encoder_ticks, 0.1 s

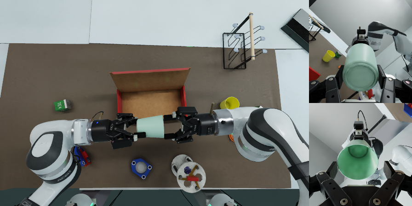R joints 19 -5 -7 -129 95 96 9, 452 -33 354, -10 99 1, -70 -7 -71, 88. L joints -60 -15 35 -137 -98 116 84, 452 34 353, 8 -100 0, -71 -5 70, 63. Camera 458 11 882, 15 -2 -99, 1 -100 2
2267,1995,1971,575,3123,3137,2154,88,1363,1874,2450,494,928,3363,3000,63

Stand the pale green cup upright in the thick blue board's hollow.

2278,1999,1984,579,3145,3169,2155,88,1363,1874,2450,494,928,3363,3000,23
